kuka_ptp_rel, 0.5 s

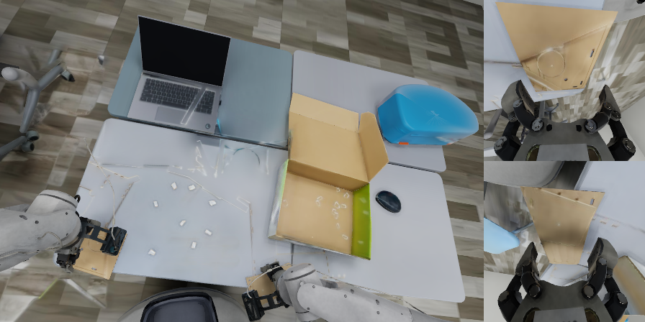R joints -21 -16 -18 -131 -47 -38 67, 226 -253 9, -1 0 -100, 96 27 -1, 99. L joints -13 -59 62 -89 35 -42 -17, 364 294 22, -17 5 -98, -96 23 18, 126. Camera 301 2 852, 36 -20 -91, -7 -98 19

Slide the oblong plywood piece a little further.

R: PTP_REL {A1 0.07, A2 0.05, A3 0.00, A4 -0.08, A5 0.06, A6 0.00, A7 0.05}
R: GRIP(99.5)
L: PTP_REL {A1 1.21, A2 -2.35, A3 2.14, A4 2.07, A5 0.45, A6 1.46, A7 3.08}
